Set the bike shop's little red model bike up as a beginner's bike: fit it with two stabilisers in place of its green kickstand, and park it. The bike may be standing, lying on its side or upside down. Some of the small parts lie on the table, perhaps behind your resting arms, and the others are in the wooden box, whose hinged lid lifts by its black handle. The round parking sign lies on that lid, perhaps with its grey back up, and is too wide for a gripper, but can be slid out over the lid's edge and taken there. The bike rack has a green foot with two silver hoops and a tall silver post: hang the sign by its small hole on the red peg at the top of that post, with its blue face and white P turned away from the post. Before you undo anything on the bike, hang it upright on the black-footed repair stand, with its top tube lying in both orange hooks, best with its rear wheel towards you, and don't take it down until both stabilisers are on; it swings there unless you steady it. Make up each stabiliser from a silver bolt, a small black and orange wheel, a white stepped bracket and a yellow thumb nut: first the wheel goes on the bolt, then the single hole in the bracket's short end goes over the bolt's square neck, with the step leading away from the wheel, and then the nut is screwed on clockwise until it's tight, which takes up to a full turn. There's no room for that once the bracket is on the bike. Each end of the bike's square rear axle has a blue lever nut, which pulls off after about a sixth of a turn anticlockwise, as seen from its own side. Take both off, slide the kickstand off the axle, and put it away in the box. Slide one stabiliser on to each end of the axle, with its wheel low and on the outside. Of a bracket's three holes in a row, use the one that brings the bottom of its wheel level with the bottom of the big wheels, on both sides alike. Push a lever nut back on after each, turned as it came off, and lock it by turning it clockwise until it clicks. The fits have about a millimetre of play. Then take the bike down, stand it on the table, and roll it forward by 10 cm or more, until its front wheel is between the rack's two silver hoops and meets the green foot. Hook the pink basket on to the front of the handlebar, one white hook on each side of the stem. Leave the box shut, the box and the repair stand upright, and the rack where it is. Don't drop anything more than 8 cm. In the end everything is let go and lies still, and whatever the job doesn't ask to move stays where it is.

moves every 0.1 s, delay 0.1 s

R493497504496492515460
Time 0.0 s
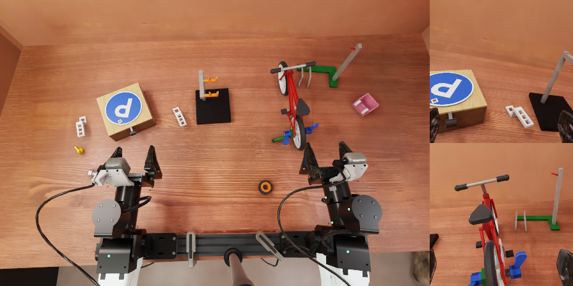C572 R570649301493506600599511506092 L447649299502507600598483500092

R486494507493484529460
R486494513488480543460
R484489515486478551477
R486487517484477555488
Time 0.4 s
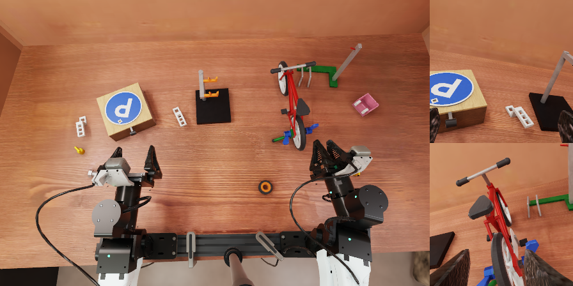C572 R571654306480516597589545511032 L447649299502507600598483500092

R487485517484477556500
R490487518483478556500
R492488518483479555500
R493490518484481548500
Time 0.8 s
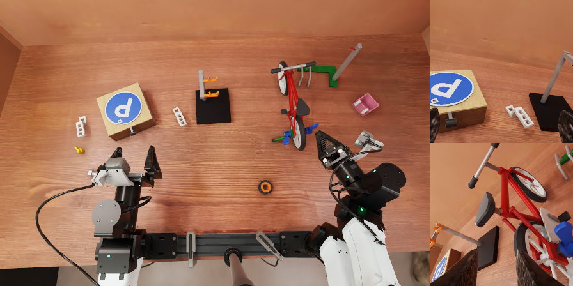C572 R570655311459516590555583510031 L447649299502507600598483500092

R494492516485483542500
R496492512490487530500
R499494509494492521500
R500492506497495512500
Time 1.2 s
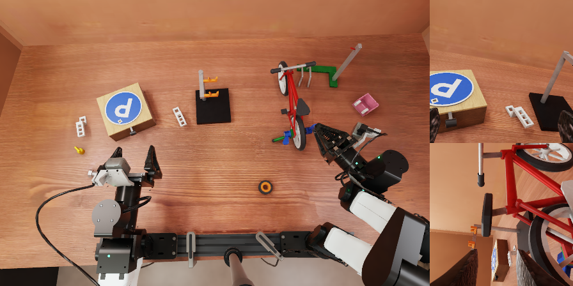C572 R569657316442508581517598503031 L447649299502507600598483500092

R502492505498497506500
R502490505501498502500
R503489506503498500500
R504488506504499499500
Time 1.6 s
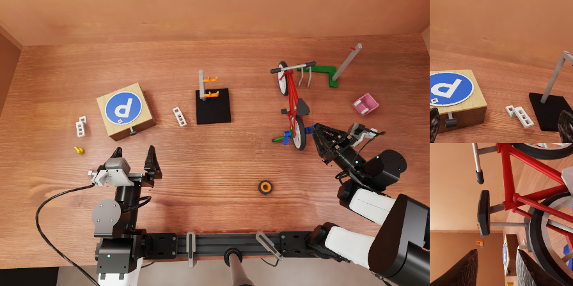C572 R568657316440507580508600498031 L447649299502507600598483500092

R504489506504499499500
R503491505503499499500
R502495503
R501498501
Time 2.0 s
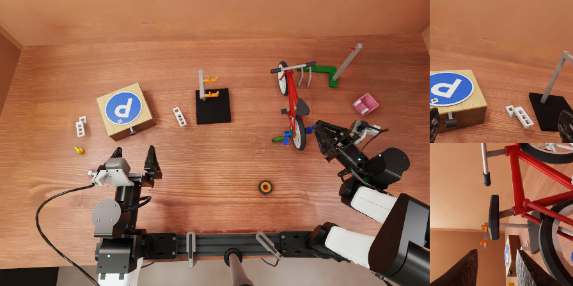C572 R569655317439505579509600501031 L447649299502507600598483500092

hold
hold
hold
R496500508500501500500
R491501516500502500500
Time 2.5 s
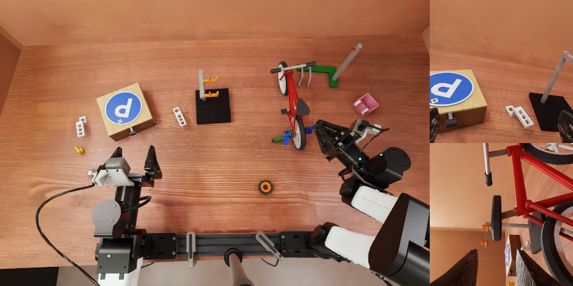C572 R569655318439505579509600501031 L447649299502507600598483500092

R486500521
R485501523500503500500
R489500521500504499500
R492501519500504499500
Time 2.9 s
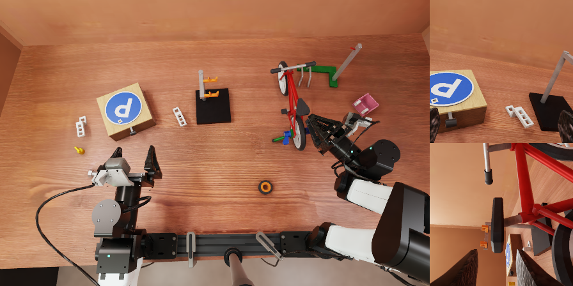C572 R563655323437504577509600502031 L447649299502507600598483500092

R495500515500504500500
R497501513500503500500
R499500509
R499499506
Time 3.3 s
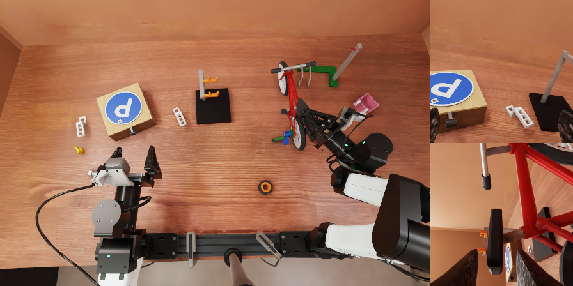C572 R562655327438505578509600501031 L447649299502507600598483500092

R499499504
R499499503
R499499503
R499499503
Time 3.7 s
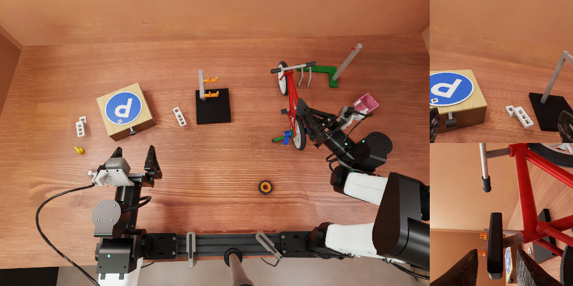C572 R562655327438505578509600501031 L447649299502507600598483500092

R499499502
hold
hold
hold
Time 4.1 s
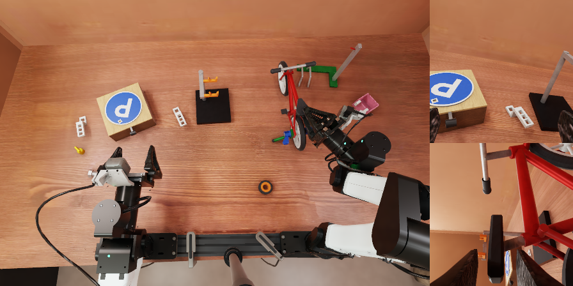C572 R562655328439505579510600501031 L447649299502507600598483500092

hold
hold
R499500500500500500470
R499500500500500500470
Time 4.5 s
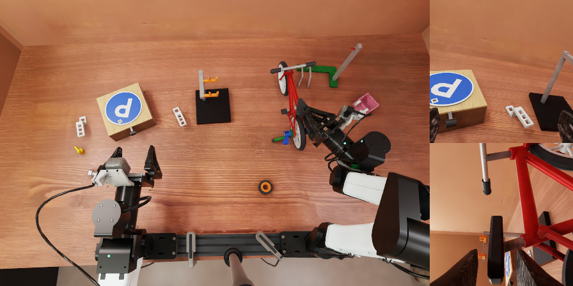C572 R562655328439505579510600502021 L447649299502507600598483500092

R500500500500500500491
R500500499500500500492
R500500499500500500491
hold
R500488499
R501476499
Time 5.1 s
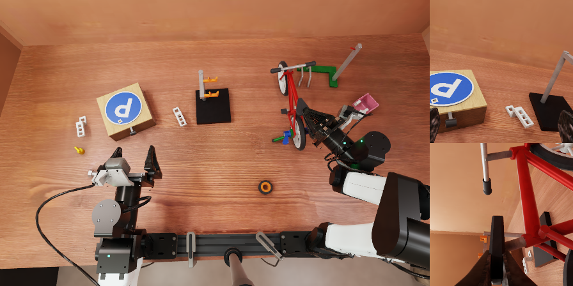C572 R562654328439505579510600501010 L447649299502507600598483500092

R500464502501503500491
R499456505503506500491
R481462505504507501491
R464469504505507502491
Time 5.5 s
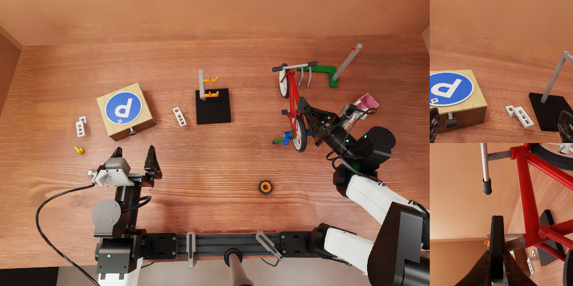C572 R560650328443511582507599492010 L447649299502507600598483500092

R450464506508506503491
R448462508510508504491
R451468508508509505491
R455472510507510505491
